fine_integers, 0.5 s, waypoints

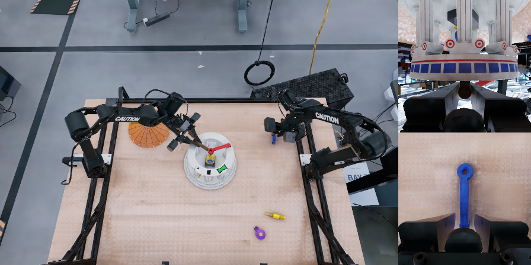R 172 -321 37, -3 26 -96, -7 -96 -26, 26. L 81 29 152, -54 -76 -36, 82 -58 1, 13. Camera -265 1 1040, 41 3 -91, 1 -100 -2
17222,-32098,3692,-28760,924,609,2641,8144,2922,15173,19801,10208,-13592,1252

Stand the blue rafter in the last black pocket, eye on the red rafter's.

17138,-31695,2163,-28781,956,620,2692,8151,2917,15171,19812,10193,-13597,0
